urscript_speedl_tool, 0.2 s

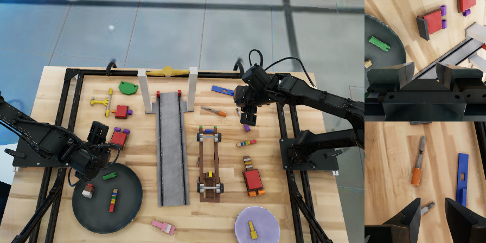R 237 895 473, -36 89 29, 19 -24 95, 23. L -245 882 281, 36 88 31, 33 -43 84, 34. Camera 1037, 2 92 40, 100 -2 0

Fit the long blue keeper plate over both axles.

speedl(in_tool([-0.058, 0.074, 0.030, 0.06, 0.07, 0.08]), a=5) # right
rq_move(176) # right
speedl(in_tool([0.000, 0.000, 0.000, 0.00, 0.00, 0.00]), a=5) # left
rq_move(148) # left
